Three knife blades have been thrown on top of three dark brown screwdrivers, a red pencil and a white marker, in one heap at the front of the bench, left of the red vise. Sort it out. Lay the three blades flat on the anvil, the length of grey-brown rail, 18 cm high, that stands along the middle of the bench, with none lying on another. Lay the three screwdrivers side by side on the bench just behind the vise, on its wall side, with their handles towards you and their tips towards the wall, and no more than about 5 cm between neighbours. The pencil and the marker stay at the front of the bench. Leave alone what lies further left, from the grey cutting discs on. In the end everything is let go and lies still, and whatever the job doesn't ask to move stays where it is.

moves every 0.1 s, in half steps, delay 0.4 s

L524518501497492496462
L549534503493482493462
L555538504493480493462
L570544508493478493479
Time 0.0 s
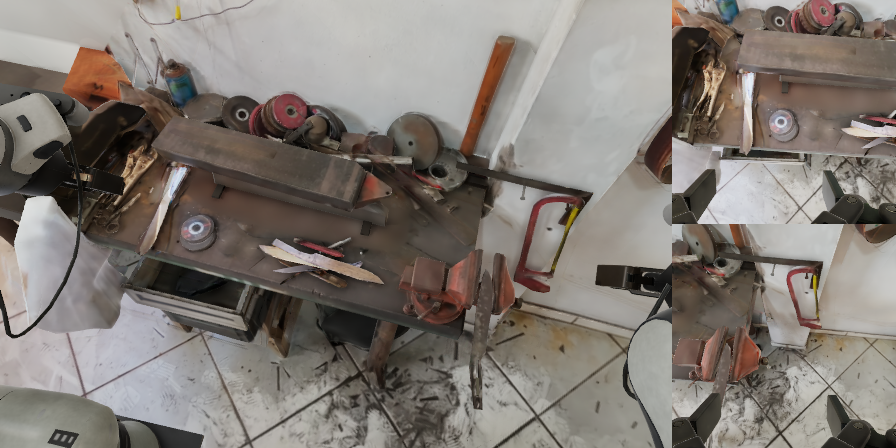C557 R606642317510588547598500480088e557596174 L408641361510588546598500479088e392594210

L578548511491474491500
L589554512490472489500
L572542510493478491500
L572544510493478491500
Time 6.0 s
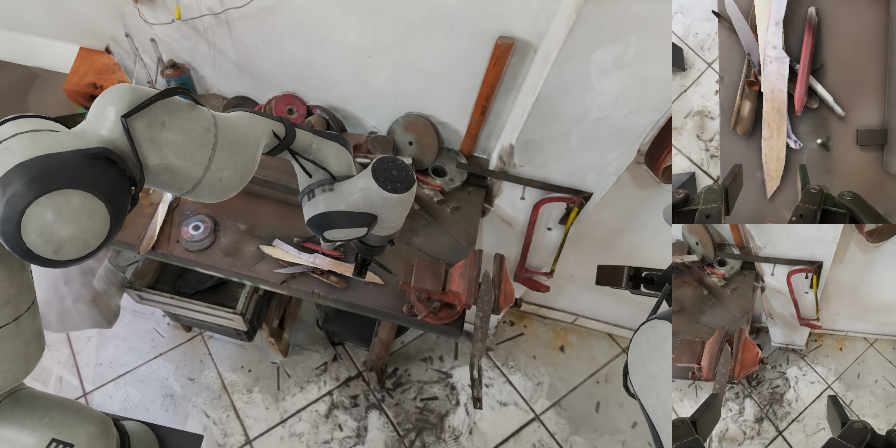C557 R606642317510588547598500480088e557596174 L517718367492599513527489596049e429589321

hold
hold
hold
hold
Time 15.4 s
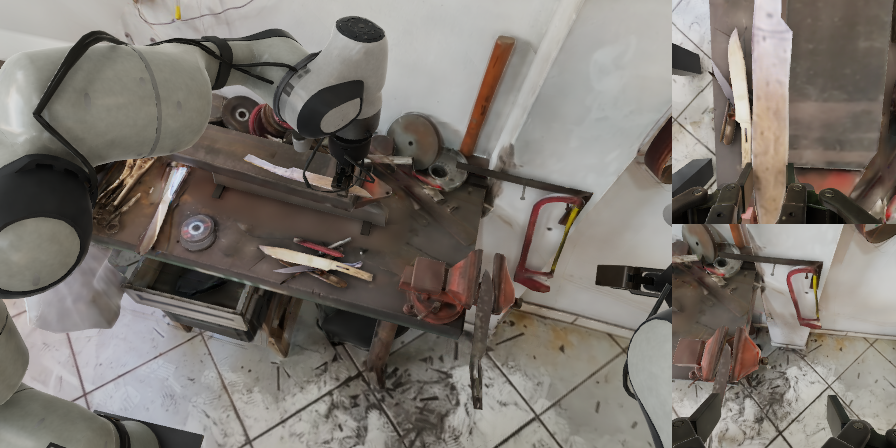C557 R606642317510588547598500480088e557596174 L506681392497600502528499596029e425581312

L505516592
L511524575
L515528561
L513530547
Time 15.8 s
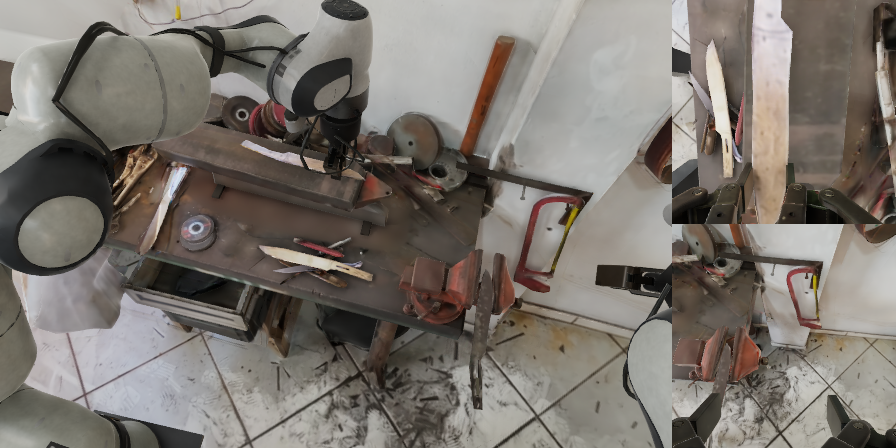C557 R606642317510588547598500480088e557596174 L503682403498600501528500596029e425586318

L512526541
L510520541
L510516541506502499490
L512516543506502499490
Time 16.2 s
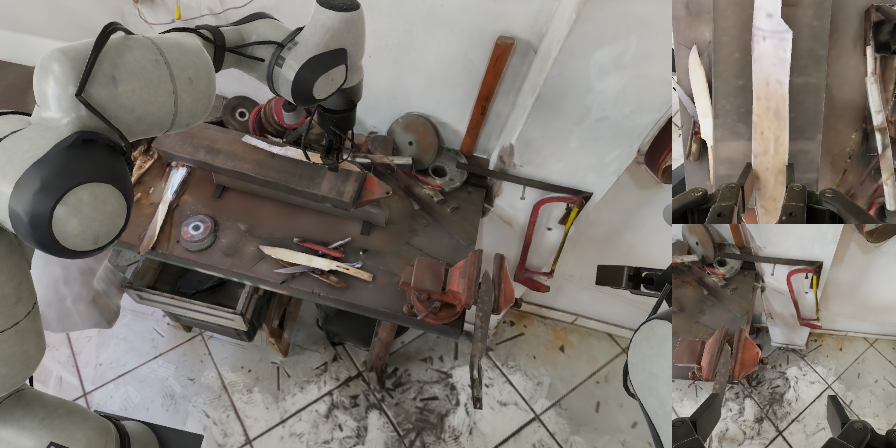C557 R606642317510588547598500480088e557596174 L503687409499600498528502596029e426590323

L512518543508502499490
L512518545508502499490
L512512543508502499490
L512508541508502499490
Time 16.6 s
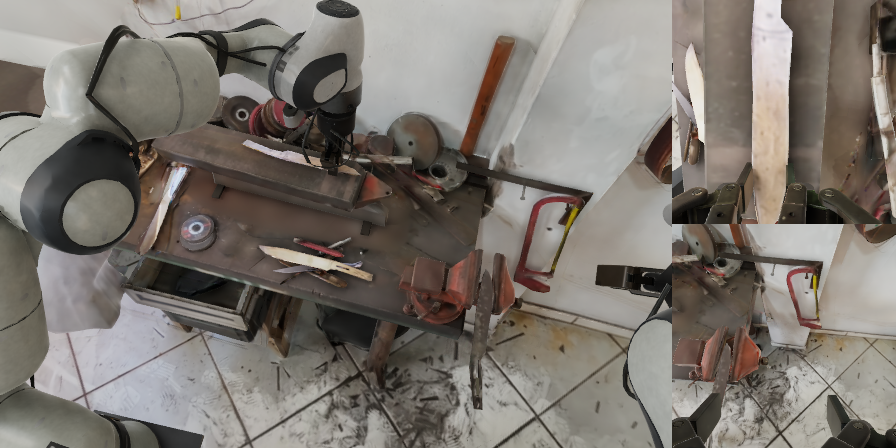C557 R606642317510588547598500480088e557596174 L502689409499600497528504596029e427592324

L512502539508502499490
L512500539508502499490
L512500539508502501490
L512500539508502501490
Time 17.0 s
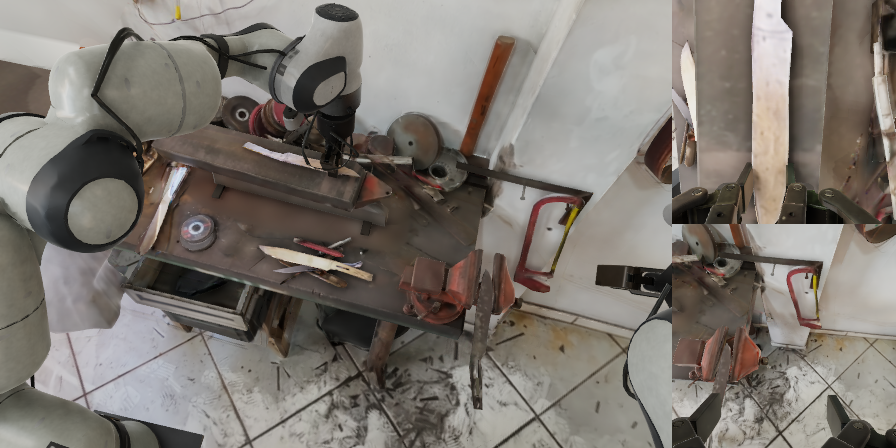C557 R606642317510588547598500480088e557596174 L502692410499600496528504596029e427593325

L509502535508502501490
L508504527506502501490
L506502515
L503500506
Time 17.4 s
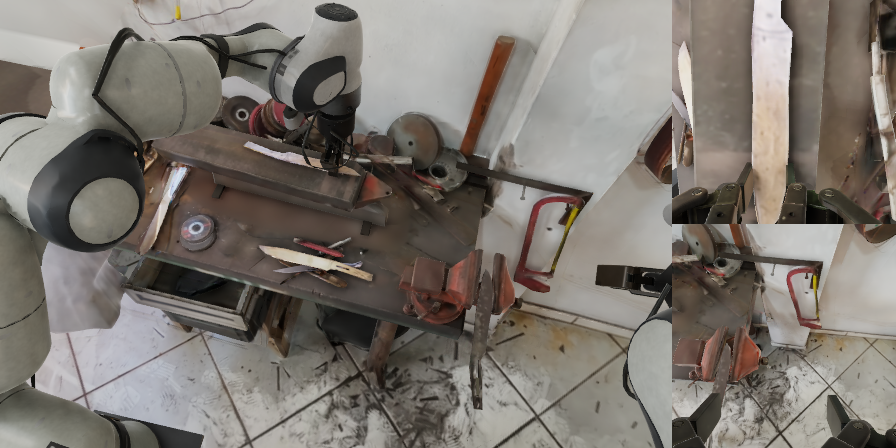C557 R606642317510588547598500480088e557596174 L503691411500600497528503596029e427593326

hold
L497498496
L495498497
L495498497
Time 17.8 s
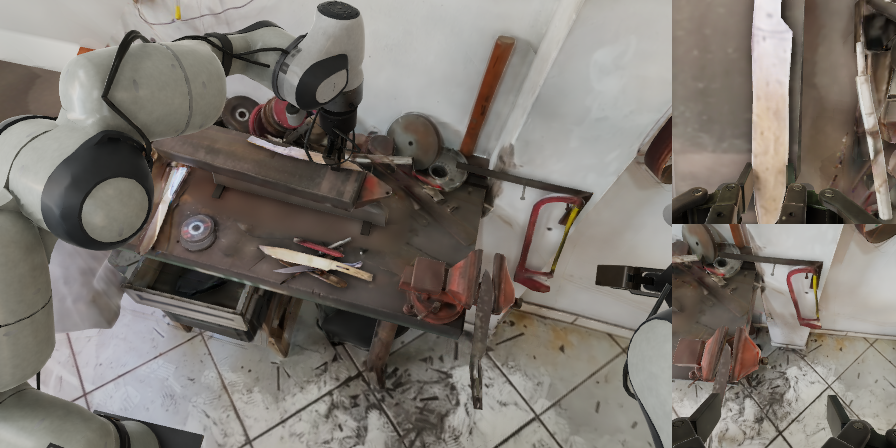C557 R606642317510588547598500480088e557596174 L504692415500600500529500596029e428595327

L495498497
L495498497
L495498497
L495498497
L495498497
L495498497
L495498497
L495498497
L495498497
L495498497
L495498497
L495498497500498500516
L495498497500498500516
L497498496500498500516
L497498494500498500508
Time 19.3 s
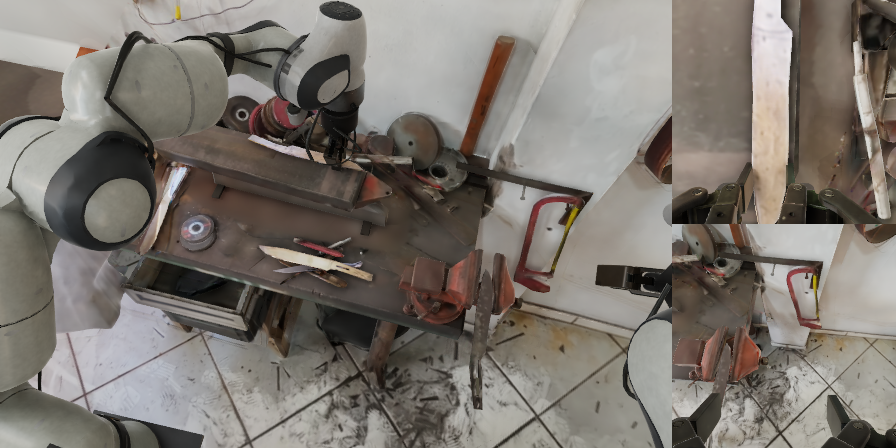C557 R606642317510588547598500480088e557596174 L504692416500600500529500596029e429596327

L499500496
L501502496
hold
hold
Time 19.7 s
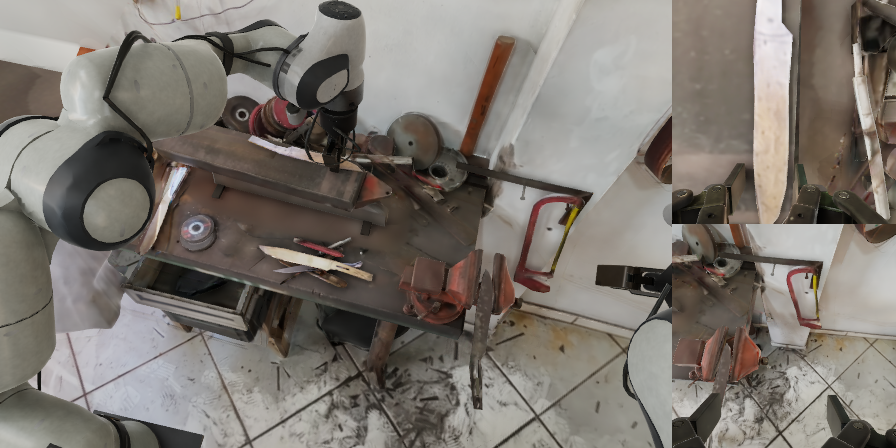C557 R606642317510588547598500480088e557596174 L504692416500600500529500596045e429595327

hold
L504500501
L504500501
L502486502
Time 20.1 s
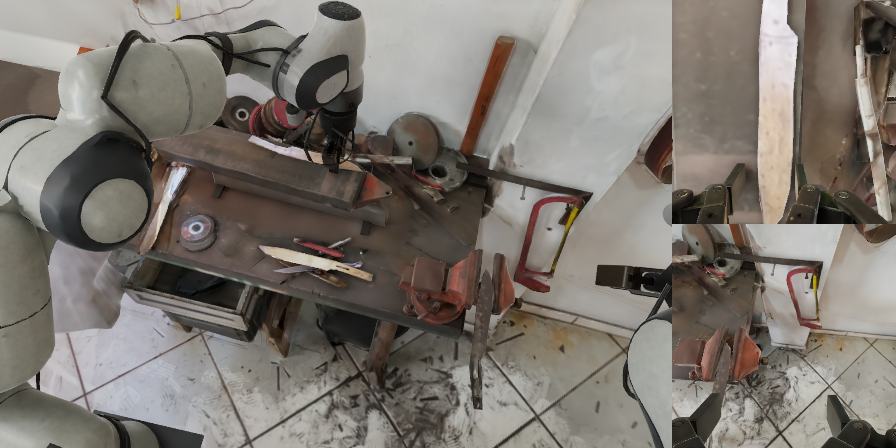C557 R606642317510588547598500480088e557596174 L503692415499600500528500596045e428595327

L502472500
L483446478
L463426455498500502500
L444434431497498505500
L431450413497496505500
L428470405496496503500
L442488421
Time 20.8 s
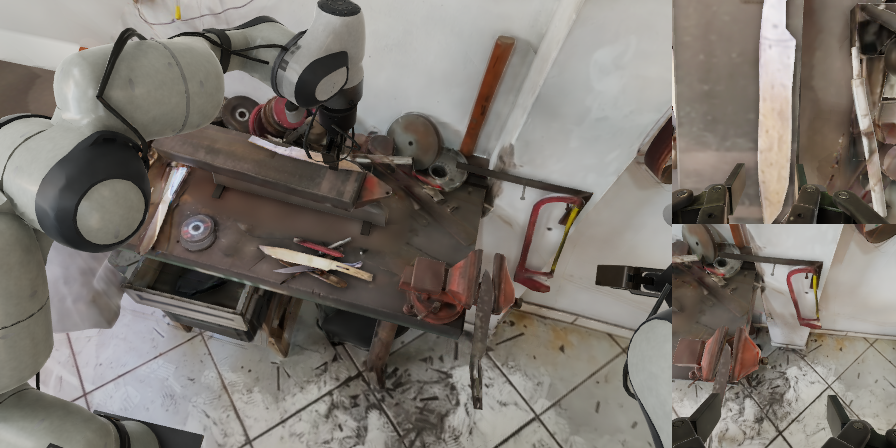C557 R606642317510588547598500480088e557596174 L503688415499600501528499596045e427593325

L445496425496496501500
L447498427
L444498421498496498500
L456494435
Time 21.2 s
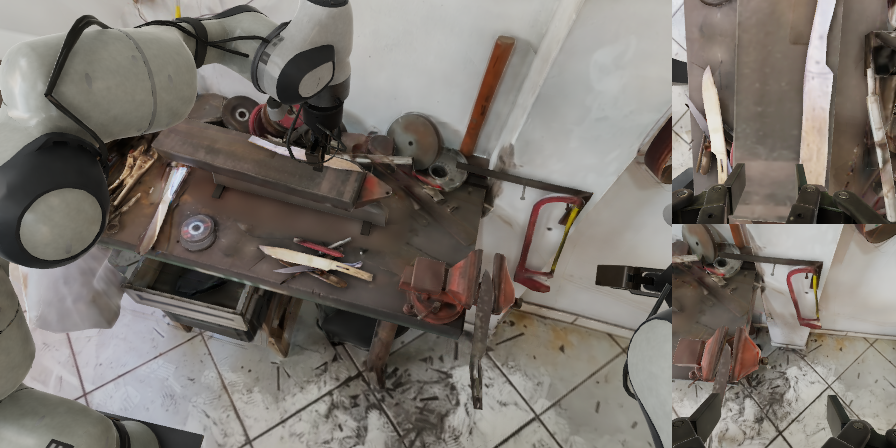C557 R606642317510588547598500480088e557596174 L492680404495600501527500596045e422583315

L454498434500498498500
L452502432500500498500
L447508425500500498500
L459504441
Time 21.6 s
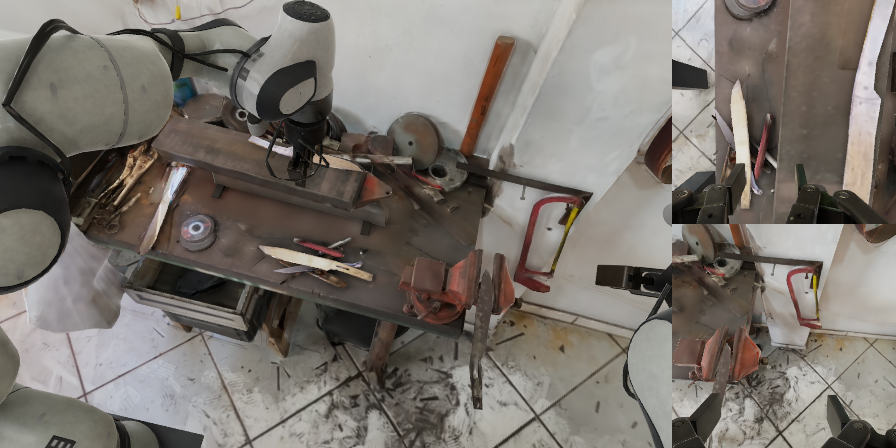C557 R606642317510588547598500480088e557596174 L485681396493600500525502597045e419577307

L467526450500502498500
L476546461500502498500
L481568464498500498500
L491556477
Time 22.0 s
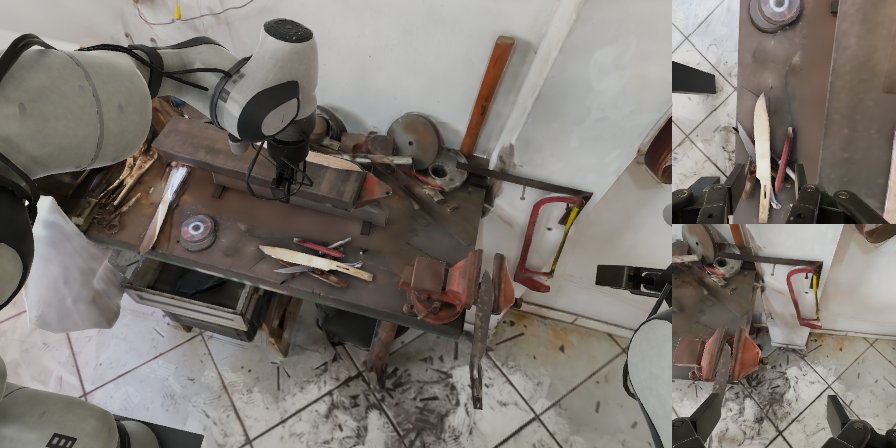C557 R606642317510588547598500480088e557596174 L477682387491600499522503597045e416573298

L496562488
L504566501502498500500
L509574509
L514576514
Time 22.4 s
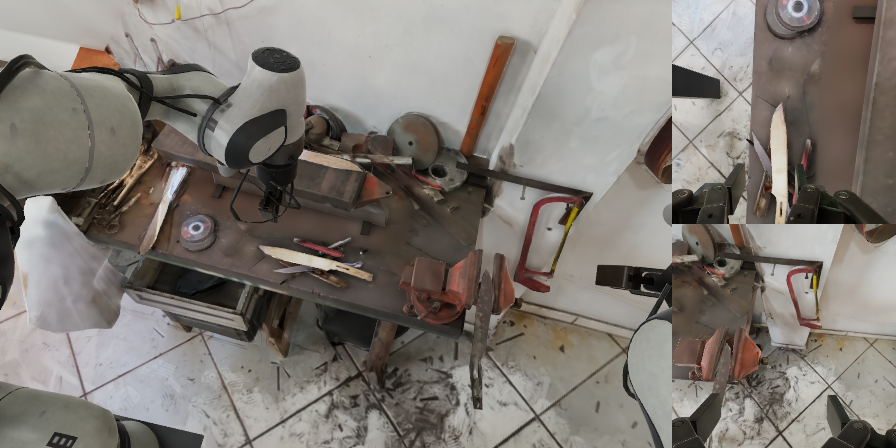C557 R606642317510588547598500480088e557596174 L471690380489599499522503597045e415571294

L516570516500500500500
L519560518
L517550518500500500500
L517540518
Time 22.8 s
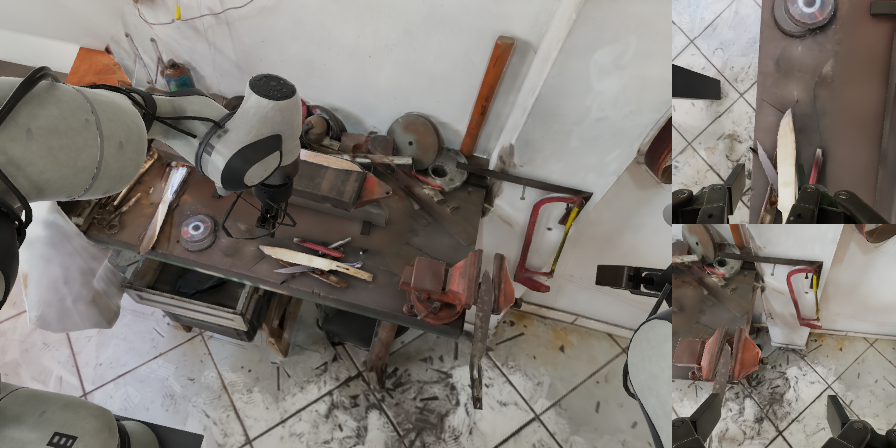C557 R606642317510588547598500480088e557596174 L469698377489599500521503598045e415571295

L517532518500500500500
L517528518
L517528518
L517528518502500502500
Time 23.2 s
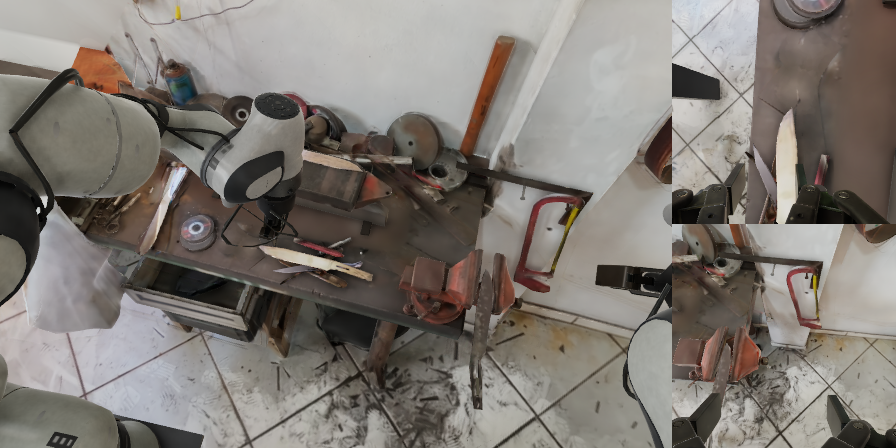C557 R606642317510588547598500480088e557596174 L469707377488599499520504598045e416573301

L519528518
L518522516
L520518515
L519512518
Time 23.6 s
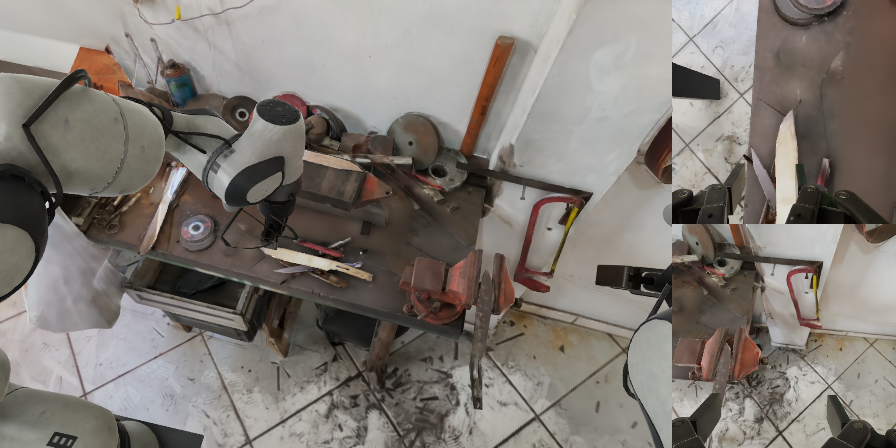C557 R606642317510588547598500480088e557596174 L469710377488599498520504598045e417574303

L517510518
L517508520
L517508518
L516508516
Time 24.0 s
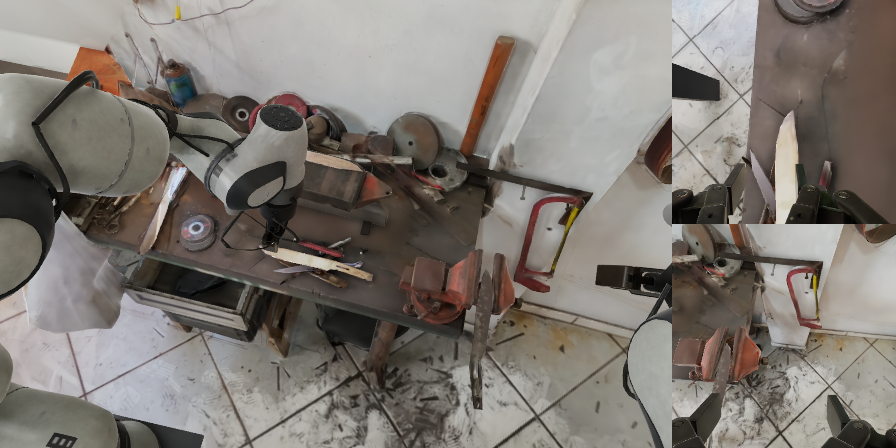C557 R606642317510588547598500480088e557596174 L469712377487599499519504598045e417575304

L514506514
L509504509
L503502506
hold
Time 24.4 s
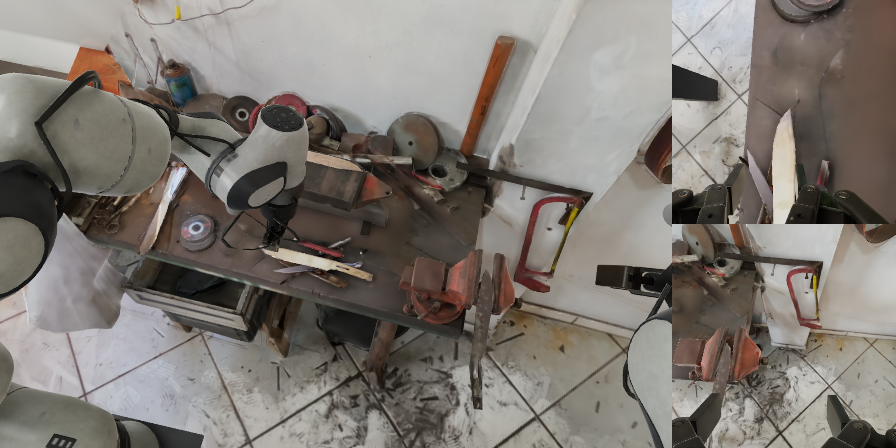C557 R606642317510588547598500480088e557596174 L470712378487599500520503598045e418576305

L496496499
L497496496
L497496496
L497496496
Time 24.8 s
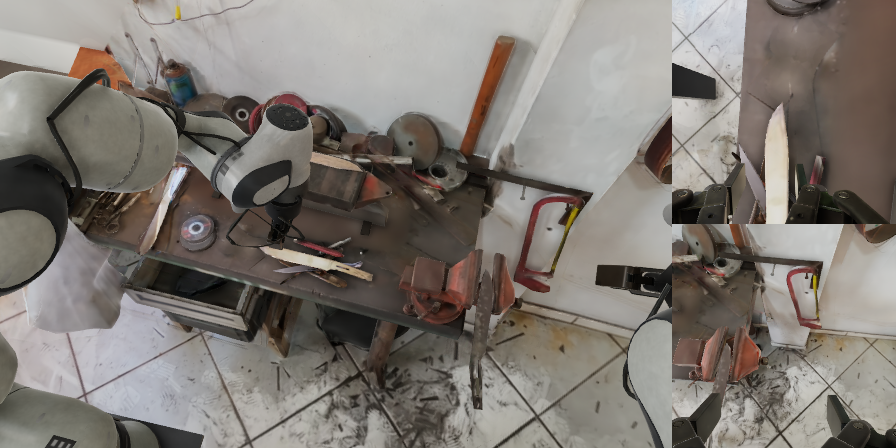C557 R606642317510588547598500480088e557596174 L472714379488599499520503598045e418577307

L497496496
L497496496
L497496496
L497496496
L497496496
L497496496
L497496496
L497496496
L497496496
L497496496
L494526499
L490550501
L490556501
L497568507
L501572508
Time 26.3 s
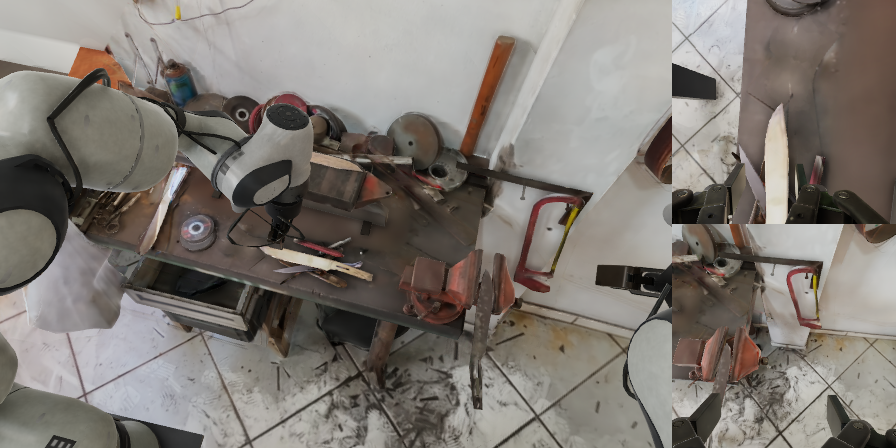C557 R606642317510588547598500480088e557596174 L472713379487599499520503598045e418577307

L503572510
L507566509
L507558509
L509550509
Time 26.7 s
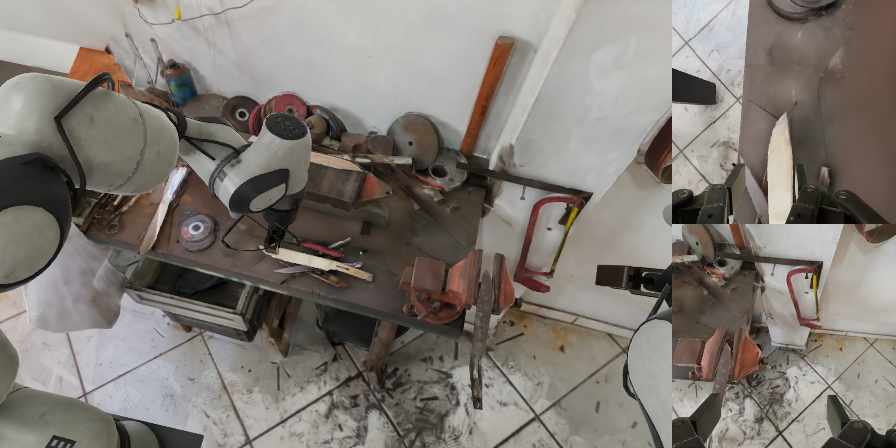C557 R606642317510588547598500480088e557596174 L469718378485599500520503598045e418578309

L509546509
L507544509
L507544509
L507542509
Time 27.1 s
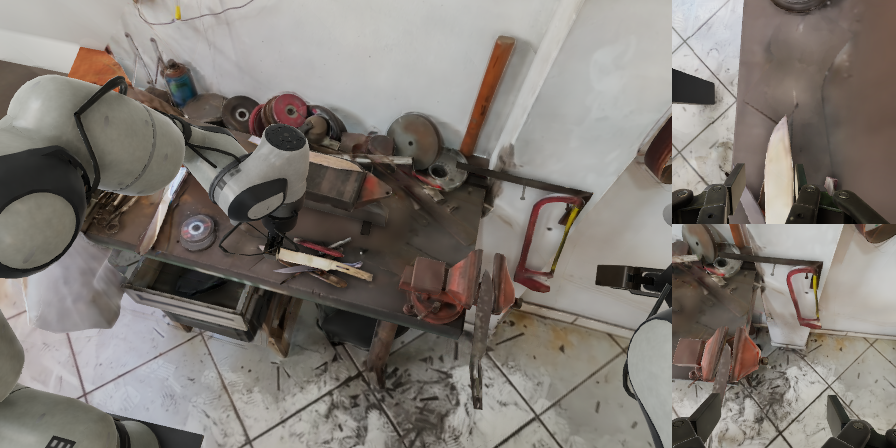C557 R606642317510588547598500480088e557596174 L468725378486599499520504598045e419580313

L509538509
L509532509
L509528509
L509524509
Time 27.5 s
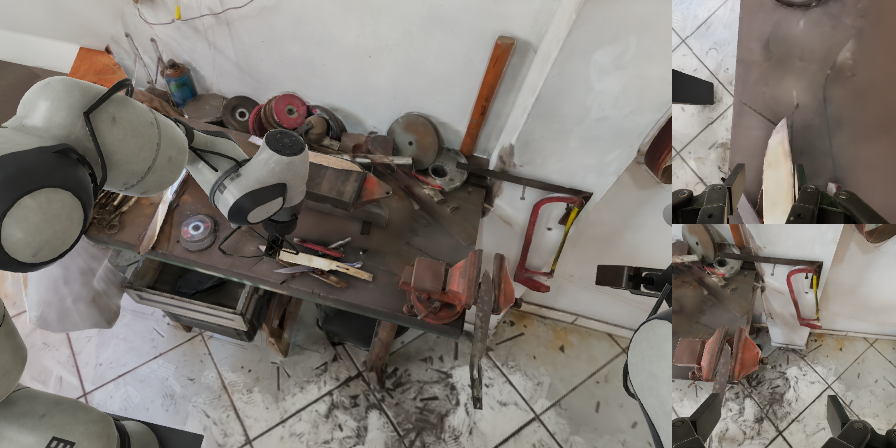C557 R606642317510588547598500480088e557596174 L468727378486599500520503598045e420581314

L510524511
L510524511
L509522509
L507518507
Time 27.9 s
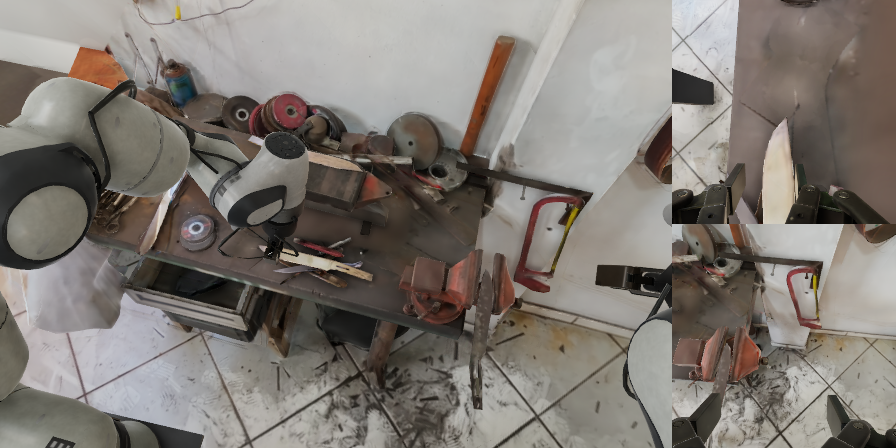C557 R606642317510588547598500480088e557596174 L468728378486599499520504598045e420582315

L507510507
L505502505
L503496504
L500494500
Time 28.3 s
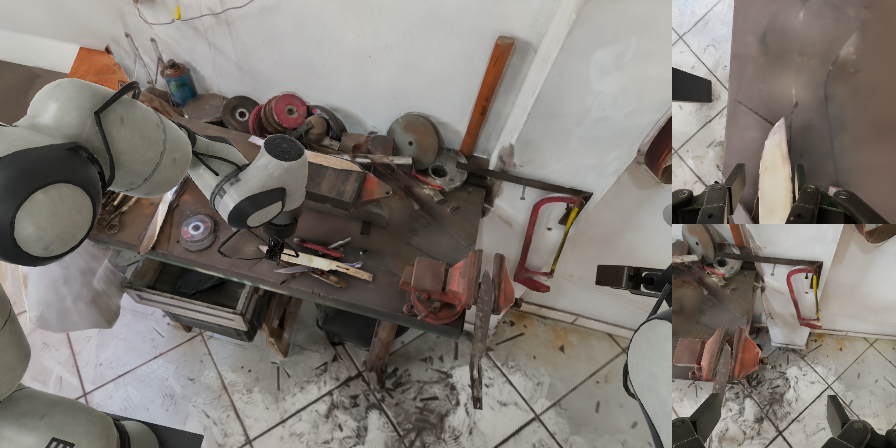C557 R606642317510588547598500480088e557596174 L468731379487599499520503598045e420583316

L498494498
L495496497
L495496497
L495496497
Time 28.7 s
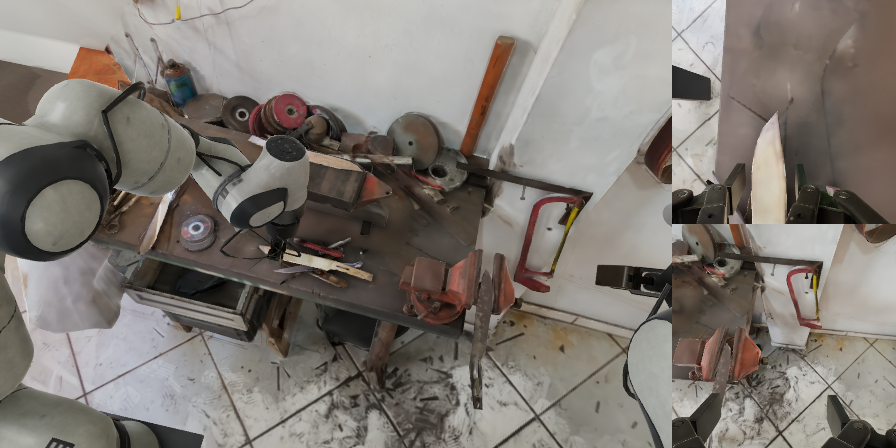C557 R606642317510588547598500480088e557596174 L470732380488599499520503598045e421584318

L495496497
L495496497
L495496497
L495496497
L495496497
L495496497
L495496497
L495496497
L498496498
L498496498
L498496498
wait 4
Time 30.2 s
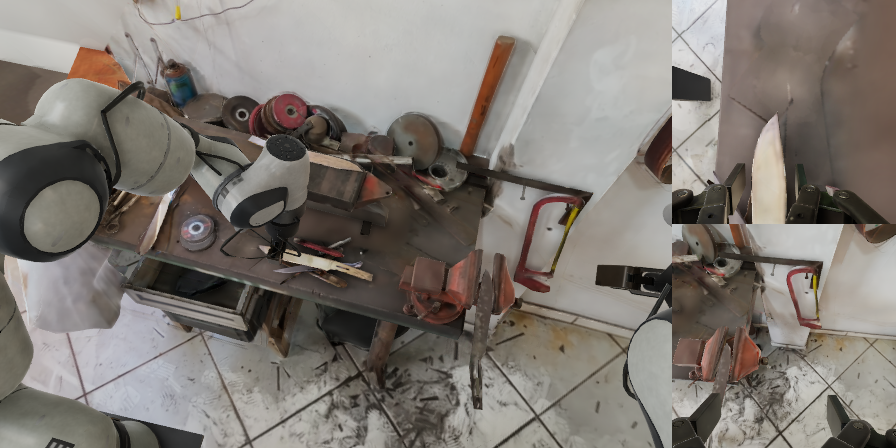C557 R606642317510588547598500480088e557596174 L469732380487599499520503598045e421584318

hold
hold
L502502500498500498474
L502502500498500498474
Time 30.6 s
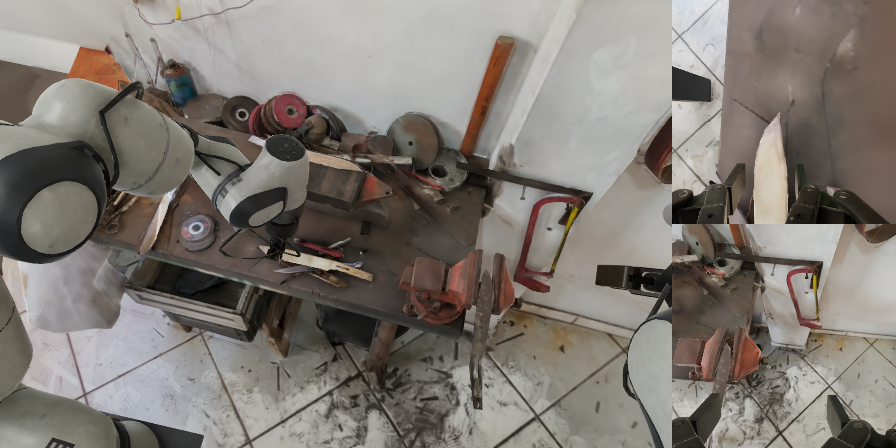C557 R606642317510588547598500480088e557596174 L469731380487599499520503598045e421584317

L502502500498500498474
L502502500498500498490
L502502500498500498490
L502502500498500498490
hold
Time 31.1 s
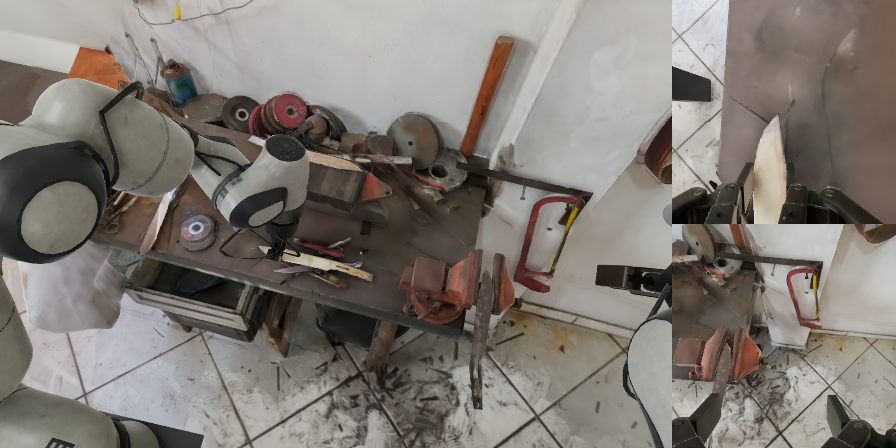C557 R606642317510588547598500480088e557596174 L469731380487599499520503598030e421584317

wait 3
L504502499
L504502499
L504502499
hold
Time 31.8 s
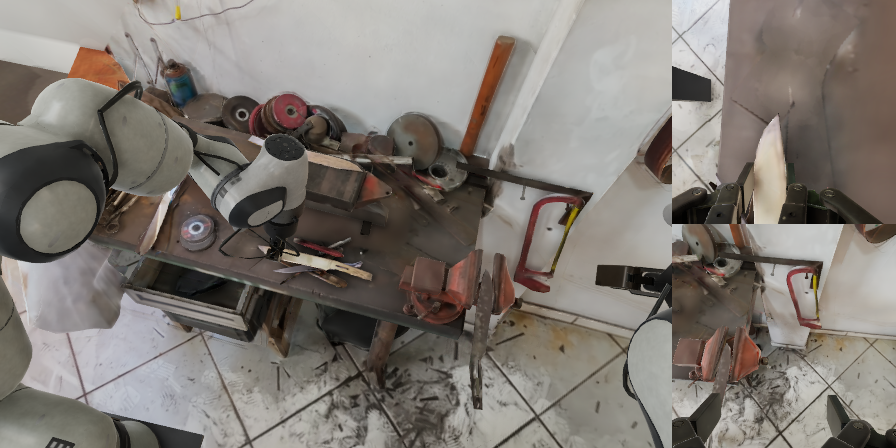C557 R606642317510588547598500480088e557596174 L469731380487599499520503598030e420583317

hold
hold
hold
hold
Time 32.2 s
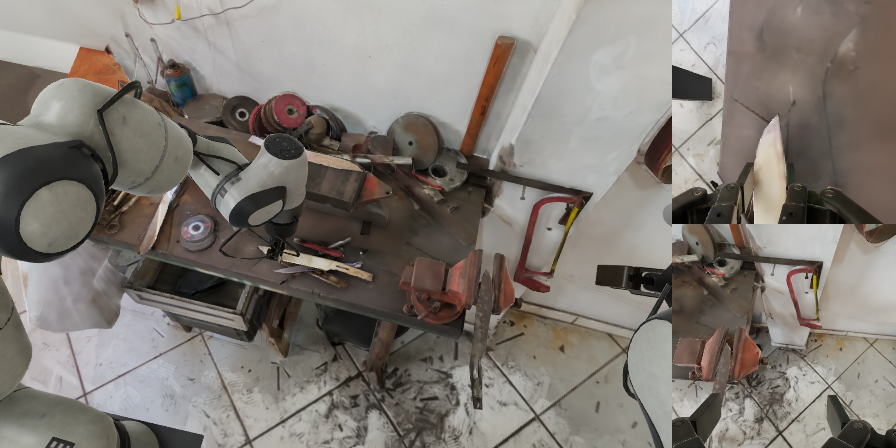C557 R606642317510588547598500480088e557596174 L469731379488599499520504598030e420583317

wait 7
L500486498
L499468496
L497430490
L492392487
L486352490
L483328492506504501490
L481318495508506499490
L481318497508508497490
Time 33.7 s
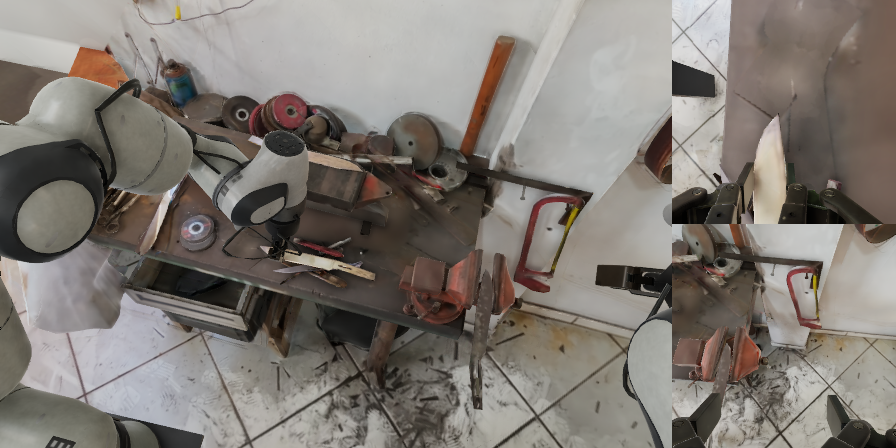C557 R606642317510588547598500480088e557596174 L471728379489599496520506598030e419582314

L479326505506508497490
L478334513505508495490
L473370538505506495490
L470406561503506495490
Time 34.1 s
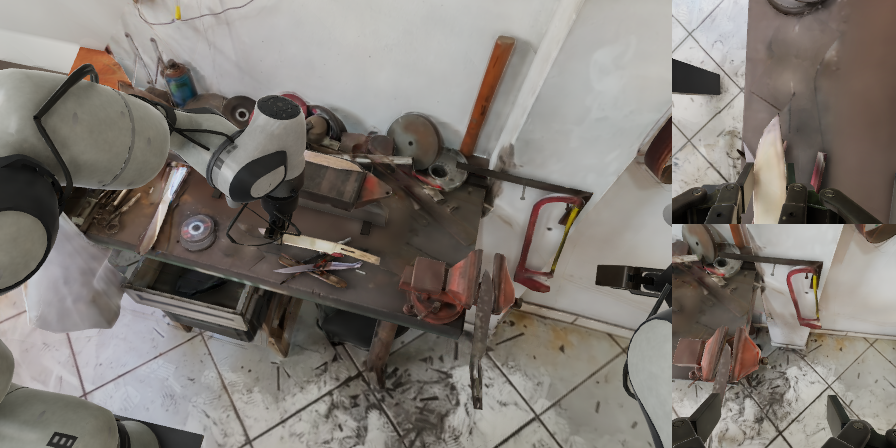C557 R606642317510588547598500480088e557596174 L471708379491600497522505597030e417575304

L466436574503504495490
L465466584501504496490
L469486591499504496490
L471502597499504494490
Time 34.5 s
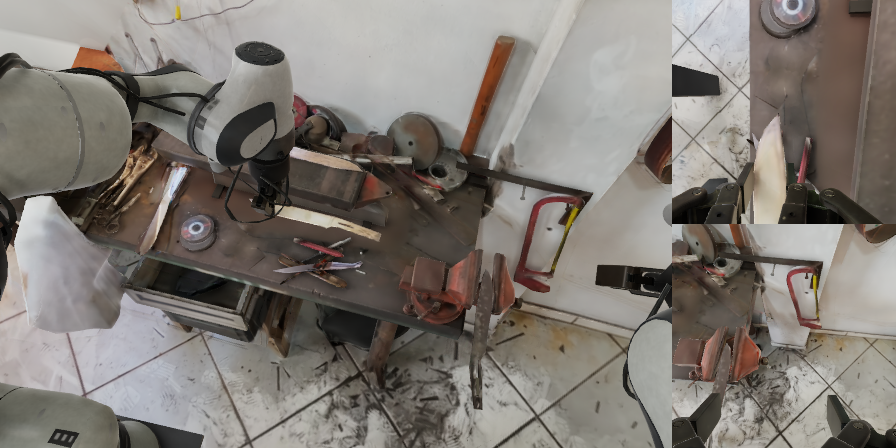C557 R606642317510588547598500480088e557596174 L470685382494600499526503596030e414570292

L482506575
L481516577500502498490
L480520576500504498490
L479518578
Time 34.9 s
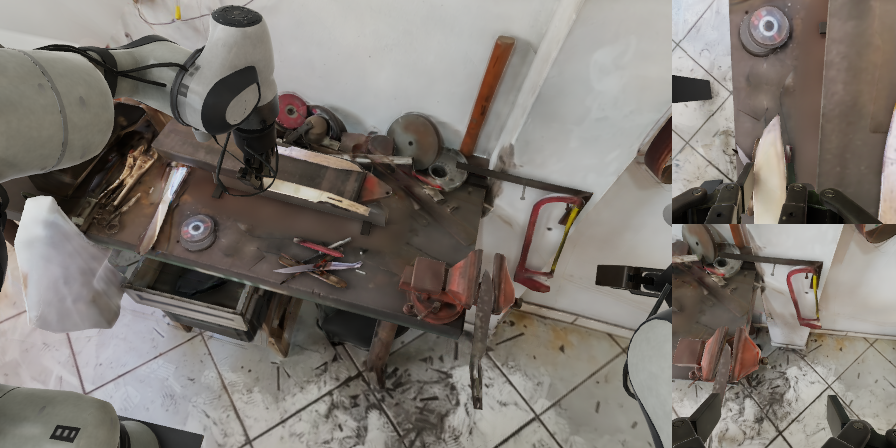C557 R606642317510588547598500480088e557596174 L464679395497600500530501596030e413571296

L476516574
L480522559
L484526543
L486526530505502505490
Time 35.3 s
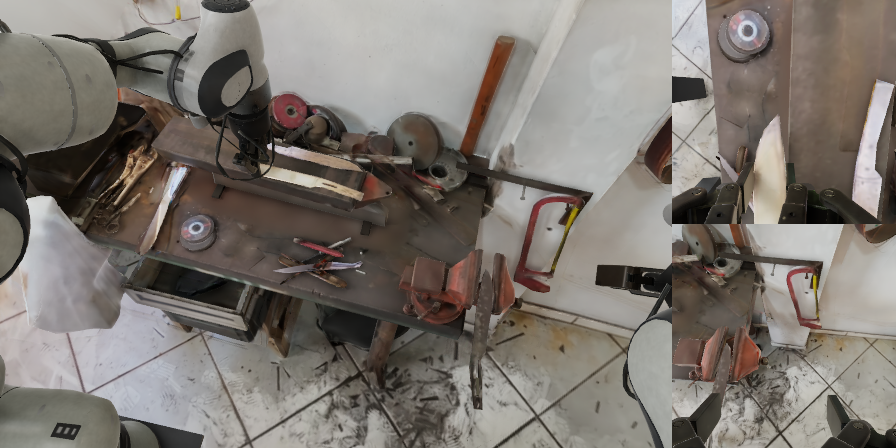C557 R606642317510588547598500480088e557596174 L462682405501600499531501595030e412574304

L488522526505502505490
L485518524507502505490
L483516525507502507490
L483514525507502507490
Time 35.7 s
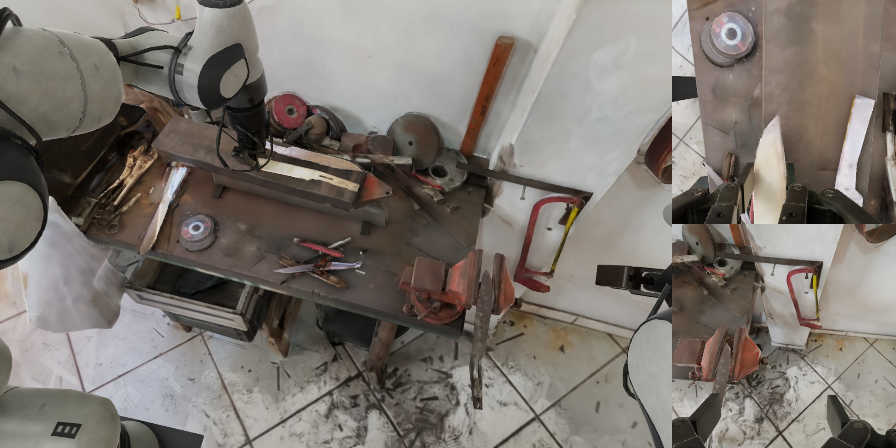C557 R606642317510588547598500480088e557596174 L461687410503600497531502595030e412577310

L485516524507502507490
L485512524507502507490
L487508524507500507490
L487502522507500507490
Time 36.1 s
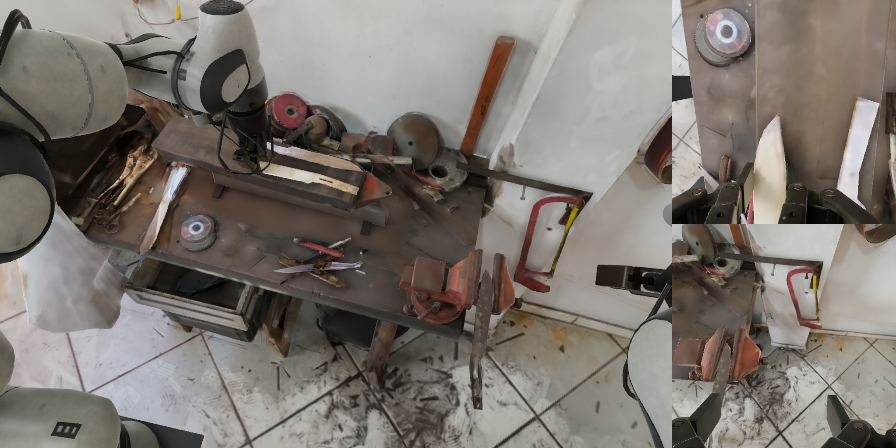C557 R606642317510588547598500480088e557596174 L461689411503600497532502595030e412578312

L487498520507500507490
L487498520509500507490
L486498518509500507490
L490498516507500505490
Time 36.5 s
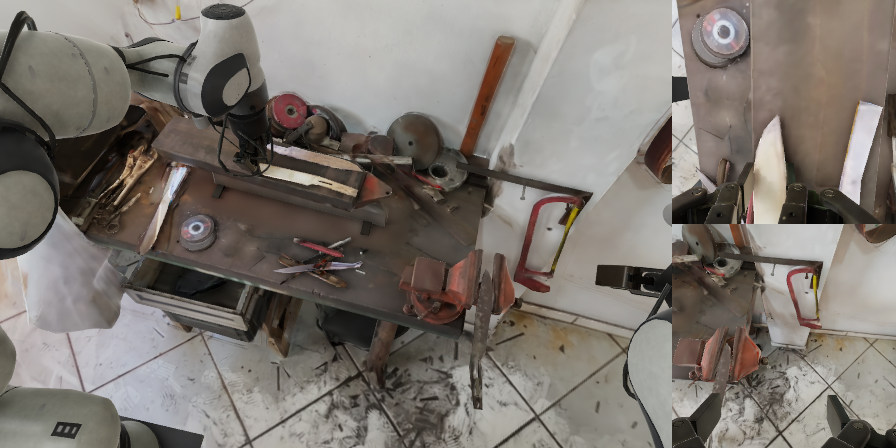C557 R606642317510588547598500480088e557596174 L461692411503600496532503595030e412579313

L495498507
hold
hold
hold
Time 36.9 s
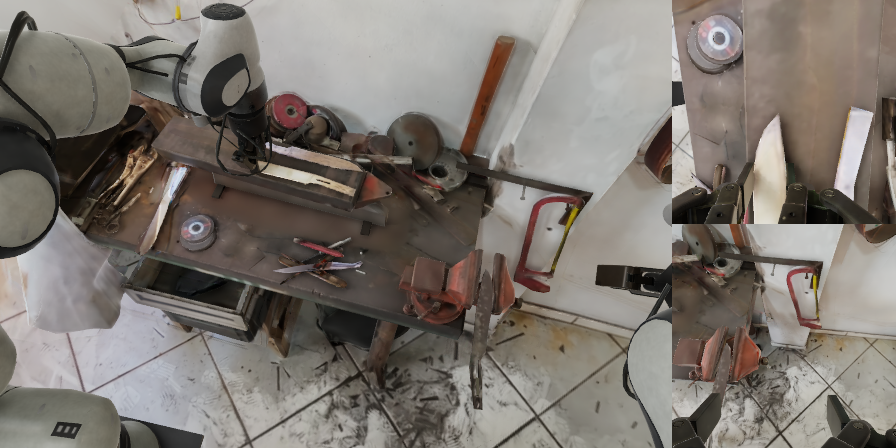C557 R606642317510588547598500480088e557596174 L459691413501600499533500594030e412579314

hold
hold
hold
hold
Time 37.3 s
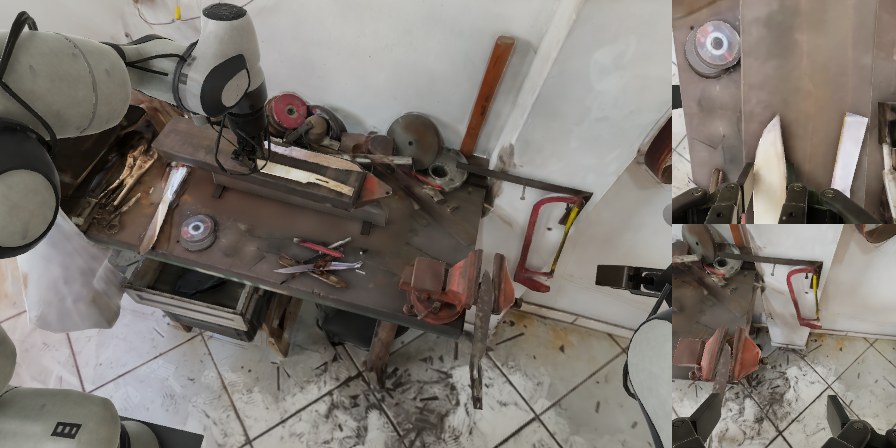C557 R606642317510588547598500480088e557596174 L459691414500600500532500595030e412579314

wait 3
L500498498500500500514
L500500498500500500512
L500500498500500500512
L500500498500500500505
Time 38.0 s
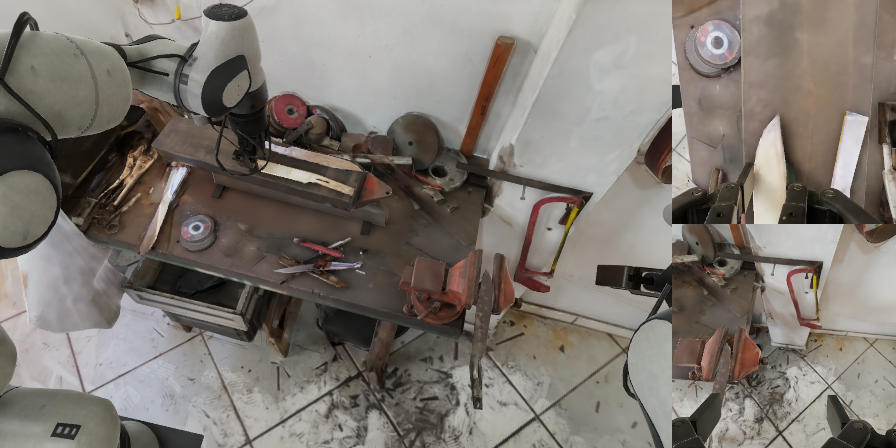C557 R606642317510588547598500480088e557596174 L459691414500600500532500595030e412579314

hold
hold
hold
hold
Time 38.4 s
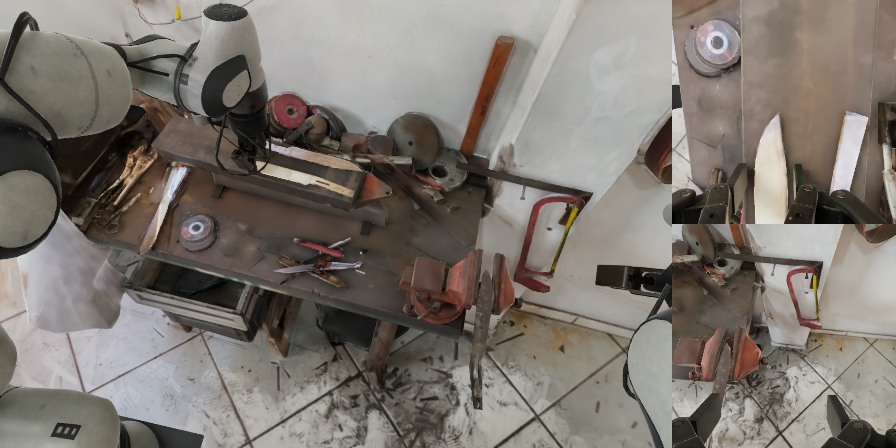C557 R606642317510588547598500480088e557596174 L459691414500600500532500595042e412579314

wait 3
L500488498
L500476498
L507450477500496500500
L514428456500494500500
L522430426500488500500
L529444403500484498500
L529464389500482498500
L528482381500480498500
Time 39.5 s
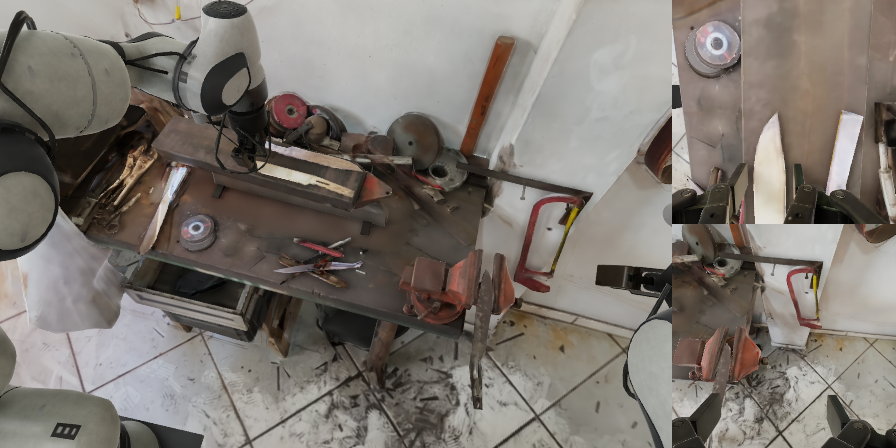C557 R606642317510588547598500480088e557596174 L460688414500600501531499595042e412578311

L526490383500480498500
L527494389501480496500
L527496391501480496500
L527496391503480495500
